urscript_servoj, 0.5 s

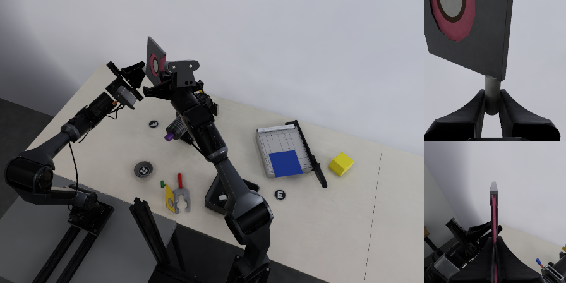R joints 56 92 -116 -6 39 23, 290 82 536, 61 77 -18, 71 -64 -29, 2. L joints 4 67 -43 39 -49 37, 366 203 461, 84 -44 31, 16 -35 -92, 15. Camera -275 -278 1154, 54 21 -82, 36 -93 0
servoj([0.9855, 1.6050, -2.0283, -0.1077, 0.6738, 0.4097]) # right
rq_move(251) # right
servoj([0.0752, 1.1760, -0.7562, 0.6884, -0.8477, 0.6532]) # left
rq_move(217) # left

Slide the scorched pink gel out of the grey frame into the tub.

servoj([0.9895, 1.4129, -1.8572, -0.1099, 0.6964, 0.4144]) # right
rq_move(255) # right
servoj([0.0752, 1.1761, -0.7568, 0.6893, -0.8476, 0.6556]) # left
rq_move(255) # left
